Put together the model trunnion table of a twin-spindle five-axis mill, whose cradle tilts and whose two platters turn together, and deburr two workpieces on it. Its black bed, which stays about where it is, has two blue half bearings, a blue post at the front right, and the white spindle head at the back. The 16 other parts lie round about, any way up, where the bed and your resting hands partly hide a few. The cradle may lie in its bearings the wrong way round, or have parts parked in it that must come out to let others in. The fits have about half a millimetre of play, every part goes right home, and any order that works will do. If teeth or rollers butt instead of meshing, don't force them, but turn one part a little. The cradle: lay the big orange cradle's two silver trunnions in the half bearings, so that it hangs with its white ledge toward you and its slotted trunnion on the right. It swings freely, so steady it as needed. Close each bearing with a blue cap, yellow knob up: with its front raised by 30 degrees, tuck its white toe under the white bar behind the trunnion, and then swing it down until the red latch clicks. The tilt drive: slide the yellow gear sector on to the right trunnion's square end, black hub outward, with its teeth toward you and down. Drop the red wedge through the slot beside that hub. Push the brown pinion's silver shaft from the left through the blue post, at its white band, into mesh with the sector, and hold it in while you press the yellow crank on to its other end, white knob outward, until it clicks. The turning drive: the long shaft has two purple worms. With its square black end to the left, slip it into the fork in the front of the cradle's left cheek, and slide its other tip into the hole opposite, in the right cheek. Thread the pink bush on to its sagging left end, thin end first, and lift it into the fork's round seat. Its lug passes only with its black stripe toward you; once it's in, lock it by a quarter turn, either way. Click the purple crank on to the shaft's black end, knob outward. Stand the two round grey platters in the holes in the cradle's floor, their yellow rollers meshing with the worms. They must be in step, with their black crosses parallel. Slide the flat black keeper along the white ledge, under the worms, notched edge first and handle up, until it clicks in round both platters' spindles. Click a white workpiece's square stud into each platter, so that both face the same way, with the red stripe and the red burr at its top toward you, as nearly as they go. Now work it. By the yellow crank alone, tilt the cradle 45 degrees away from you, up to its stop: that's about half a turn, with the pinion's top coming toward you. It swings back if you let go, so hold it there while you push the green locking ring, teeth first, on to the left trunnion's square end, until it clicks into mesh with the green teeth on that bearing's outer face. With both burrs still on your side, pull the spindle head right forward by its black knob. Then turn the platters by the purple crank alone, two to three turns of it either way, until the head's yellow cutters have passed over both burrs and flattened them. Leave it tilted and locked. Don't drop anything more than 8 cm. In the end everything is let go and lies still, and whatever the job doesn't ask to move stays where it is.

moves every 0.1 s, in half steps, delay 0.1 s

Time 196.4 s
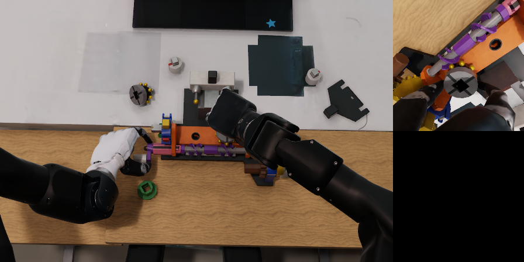C570 R518758343516598509428505570043e577710286 L477765336558581502499498600037e419687303

R500516500
R502520500
R502518498
R502514498
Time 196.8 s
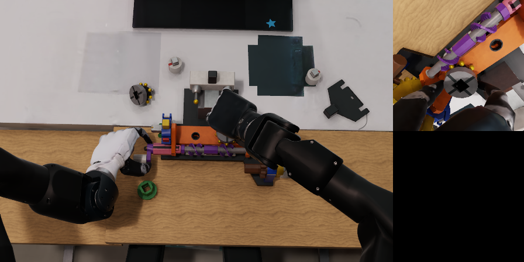C570 R518759344515599508429505570043e577710286 L477766335558581502499498600037e419687303

R502508498
R500508498
R500508498
R500508498
R500506498
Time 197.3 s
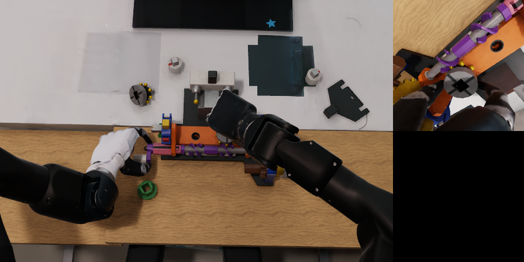C570 R518760343515598508429505570043e577711286 L477766335558581502499498600037e419687303

R500504500
hold
hold
hold
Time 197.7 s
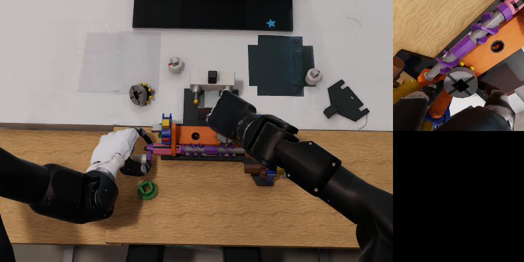C570 R518760344516598508429506570043e577711286 L477765335558581502499498600037e419687303

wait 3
R500500500500500500523
R500500500500500500523
R500500500500500500514
R498496502502500500505
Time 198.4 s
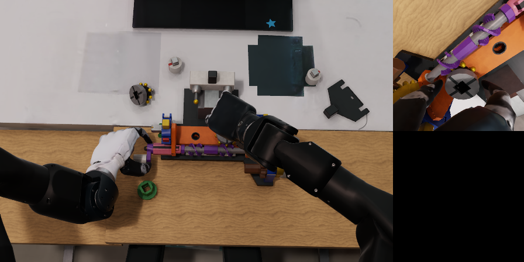C570 R518761343516598507429506570054e577711286 L477765335558581502499498600037e419687303

R498494502
R498494502
R500496502
L500500502500500498523
L500500502500500498523
